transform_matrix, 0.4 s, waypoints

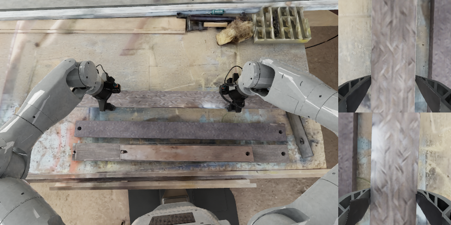R 411 -256 61, 2 18 -98, 100 -9 1, 69. L 459 212 63, -1 -18 -98, -100 9 0, 70. Camera 169 -16 911, 24 1 -97, -9 -100 -3
right matrix: 0.092 0.995 0.024 0.411 0.979 -0.095 0.180 -0.256 0.181 0.007 -0.983 0.061; gripper: 0.069
left matrix: -0.091 -0.996 -0.014 0.459 -0.980 0.092 -0.176 0.212 0.176 -0.003 -0.984 0.063; gripper: 0.070

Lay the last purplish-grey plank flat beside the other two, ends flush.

right matrix: 0.090 0.996 0.018 0.389 0.979 -0.092 0.181 -0.259 0.182 0.002 -0.983 0.046; gripper: 0.050
left matrix: -0.096 -0.995 -0.015 0.438 -0.980 0.098 -0.175 0.209 0.176 -0.002 -0.984 0.048; gripper: 0.050
